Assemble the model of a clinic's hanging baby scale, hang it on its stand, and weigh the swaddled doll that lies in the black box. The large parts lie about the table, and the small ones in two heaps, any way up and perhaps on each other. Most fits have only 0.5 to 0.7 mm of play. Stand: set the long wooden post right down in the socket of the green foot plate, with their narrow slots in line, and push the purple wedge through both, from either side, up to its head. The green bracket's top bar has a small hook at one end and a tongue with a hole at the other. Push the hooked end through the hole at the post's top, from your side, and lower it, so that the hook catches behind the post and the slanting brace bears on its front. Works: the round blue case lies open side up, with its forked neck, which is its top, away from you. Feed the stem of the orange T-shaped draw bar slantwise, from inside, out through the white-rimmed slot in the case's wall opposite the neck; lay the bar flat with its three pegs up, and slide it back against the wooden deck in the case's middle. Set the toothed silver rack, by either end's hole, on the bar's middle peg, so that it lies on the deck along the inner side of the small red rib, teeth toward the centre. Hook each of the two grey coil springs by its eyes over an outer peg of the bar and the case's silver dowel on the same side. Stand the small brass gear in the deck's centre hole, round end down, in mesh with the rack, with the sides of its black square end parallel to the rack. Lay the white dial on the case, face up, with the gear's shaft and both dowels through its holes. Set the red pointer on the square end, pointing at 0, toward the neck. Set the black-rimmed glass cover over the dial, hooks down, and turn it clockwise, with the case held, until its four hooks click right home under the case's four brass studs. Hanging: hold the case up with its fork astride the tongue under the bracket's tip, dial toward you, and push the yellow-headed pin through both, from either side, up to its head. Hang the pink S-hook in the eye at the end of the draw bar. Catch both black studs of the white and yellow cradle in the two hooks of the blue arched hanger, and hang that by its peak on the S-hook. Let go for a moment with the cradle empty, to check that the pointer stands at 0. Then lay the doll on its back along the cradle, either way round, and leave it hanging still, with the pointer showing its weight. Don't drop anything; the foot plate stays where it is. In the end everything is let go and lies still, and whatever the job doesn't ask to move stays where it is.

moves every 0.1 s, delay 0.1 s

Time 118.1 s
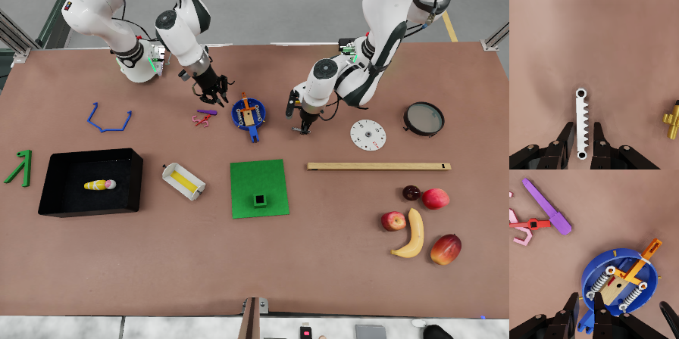C570 R463707396534593488565486575021e379565447 L548734379499600498525502597025e599573423

R476479498492481510500
R473481498491478512500
R472481499491476513500e480496541
R468483499490471515500e482498543
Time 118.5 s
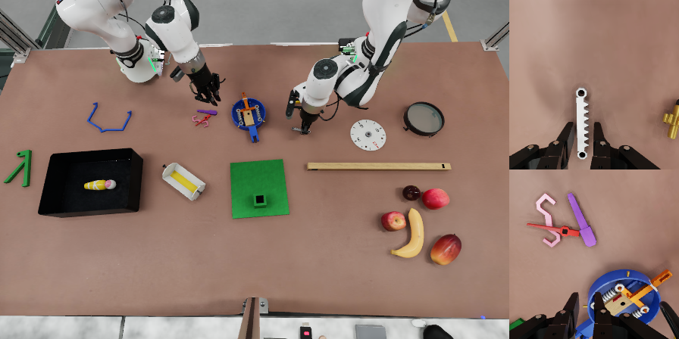C570 R456705396525596488547499588021e373563452 L548734379499600498525502597025e599573423

R465484498490465517500
R462487496490462518500
R462489495491461518500
R465491495493460518500
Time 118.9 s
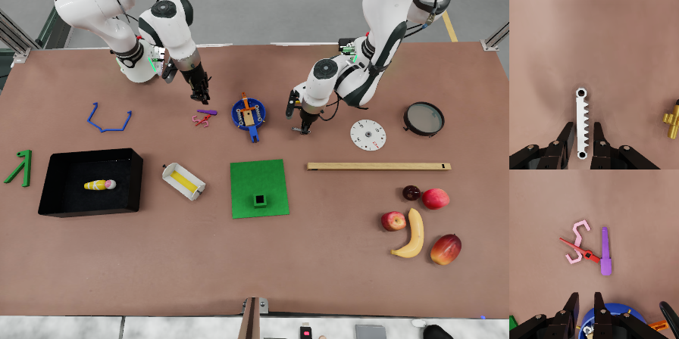C570 R445705397511599487514511598021e370563459 L548734379499600498525502597025e599573423

R466493495495460519500
R469495495497460519500
R472496494499460518500
R477499493500462517500
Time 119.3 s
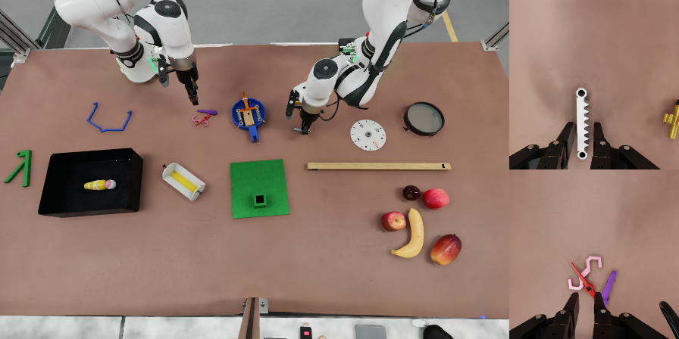C570 R433707397495599486472512595021e369563462 L548734379499600498525502597025e599573423

R480501493501464516500
R486504493502470513500
R492506494503475511500
R498507494503483507500
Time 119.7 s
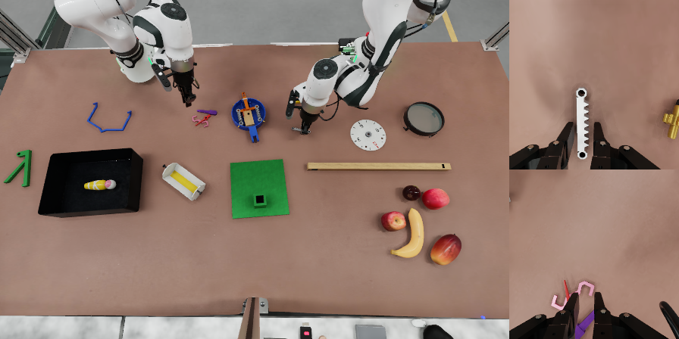C570 R425709397483597483441504581021e369563461 L548734379499600498525502597025e599573423

R503506495503488504500
R508502495502493501500
R511498494501495500500
R513495493501496499500
